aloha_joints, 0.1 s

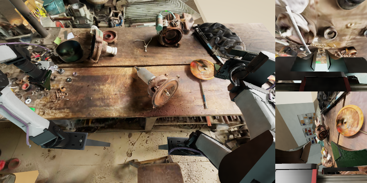R joints -29 69 40 8 -12 85, 371 -432 209, 90 -25 -35, -34 8 -94, 76. L joints 32 119 84 -56 0 36, 287 517 13, 0 0 -100, -7 -100 0, 34. Camera -18 -68 613, 44 4 -89, 5 -100 -2
[0.564, 2.074, 1.471, -0.972, -0.002, 0.632, 0.39, -0.501, 1.201, 0.698, 0.139, -0.210, 1.482, 0.88]

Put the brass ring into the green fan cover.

[0.564, 2.074, 1.471, -0.972, -0.002, 0.632, 0.39, -0.506, 1.199, 0.727, -0.048, -0.215, 1.459, 0.87]
